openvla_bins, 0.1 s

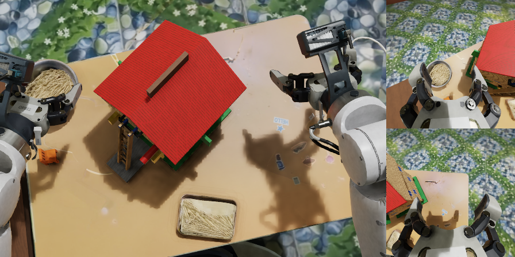R 195 -117 835, -26 -60 75, 95 -30 9, 126. L -239 -84 813, 25 -72 65, 96 25 -9, 97. Camera 949, 0 -25 -97

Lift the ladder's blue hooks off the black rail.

128 128 128 128 128 128 255 134 138 129 131 132 135 174
